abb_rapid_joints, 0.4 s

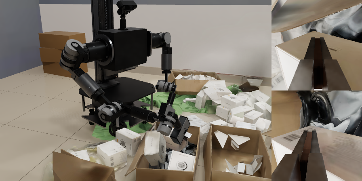R joints 144 -98 -89 -35 34 88 2, 659 -75 158, -5 63 -78, 4 -78 -63, 0. L joints -102 -103 151 -91 -15 71 112, 477 -71 154, 11 -62 -78, -4 78 -63, 0. Torso joints 40. Base. Camera 1301 -1250 947, -62 70 -34, 75 66 0
T_ROB_R: MoveAbsJ [143.7,-98.3,-89.4,-35.1,33.7,87.9,2.0], vmax, fine, tool0;
T_ROB_R: g_MoveTo 0.0;
T_ROB_L: MoveAbsJ [-102.3,-103.1,151.1,-91.2,-15.4,70.9,112.1], vmax, fine, tool0;
T_ROB_L: g_MoveTo 0.0;
Set_torso [40.2];
Set_base [0.0,0.0,0.0];

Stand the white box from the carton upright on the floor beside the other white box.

T_ROB_R: MoveAbsJ [143.8,-98.3,-89.4,-35.7,33.7,88.5,2.4], vmax, fine, tool0;
T_ROB_L: MoveAbsJ [-102.4,-103.2,151.2,-91.9,-15.0,71.6,111.7], vmax, fine, tool0;
